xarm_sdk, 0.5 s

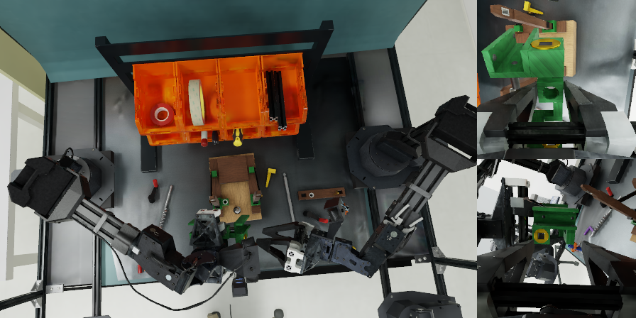R -210 -69 308, 34 90 -26, 35 -38 -86, 55. L -194 28 265, 33 -32 -89, -94 -2 -34, 28. Camera -198 -10 1043, 22 -1 -98, -8 -100 0
right.set_servo_cartesian([-210.1, -68.9, 307.6, -107.0, -26.6, -12.9])
right.set_gripper_position(824)
left.set_servo_cartesian([-194.3, 28.3, 264.9, -158.9, -18.0, -95.4])
left.set_gripper_position(419)

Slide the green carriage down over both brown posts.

right.set_servo_cartesian([-210.2, -68.2, 308.7, -107.0, -26.4, -13.0])
right.set_gripper_position(836)
left.set_servo_cartesian([-192.7, 9.5, 289.7, -162.7, -26.5, -81.6])
left.set_gripper_position(0)
